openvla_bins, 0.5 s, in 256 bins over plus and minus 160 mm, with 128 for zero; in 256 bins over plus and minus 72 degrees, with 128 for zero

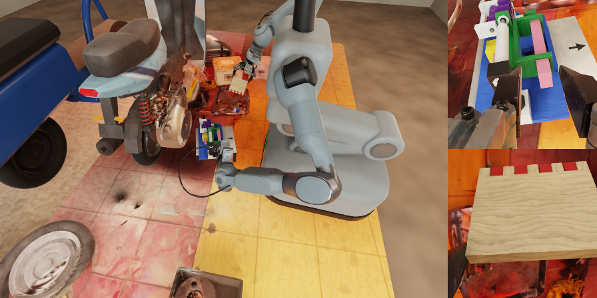R 99 -421 1379, -36 55 75, -93 -26 -25, 98. L -16 -17 1152, -10 -43 90, 98 9 15, 28. Camera 1126, 0 -65 -76

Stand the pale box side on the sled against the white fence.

70 193 62 154 108 81 143 128 128 128 128 128 128 72
